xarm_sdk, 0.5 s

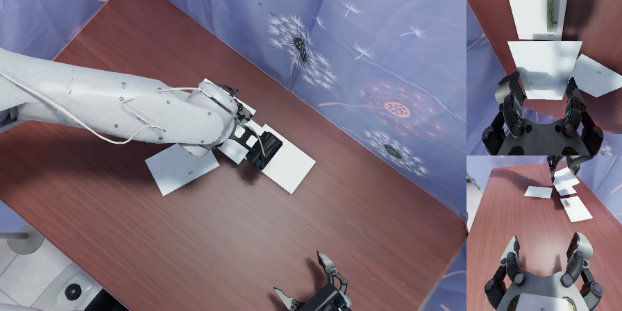R 341 -202 105, 24 91 -34, 97 -26 -1, 100. L 497 76 73, 25 0 -97, -97 4 -25, 84. Camera 311 -64 956, 16 10 -98, 58 -81 1
right.set_servo_cartesian([340.7, -202.1, 105.3, -179.1, -69.9, 74.1])
right.set_gripper_position(705)
left.set_servo_cartesian([496.6, 75.9, 73.5, -165.5, 0.4, -92.3])
left.set_gripper_position(591)

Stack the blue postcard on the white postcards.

right.set_servo_cartesian([340.9, -202.1, 105.3, -179.3, -69.8, 74.3])
left.set_servo_cartesian([509.7, 7.7, 71.7, -165.1, 0.0, -91.6])
left.set_gripper_position(541)
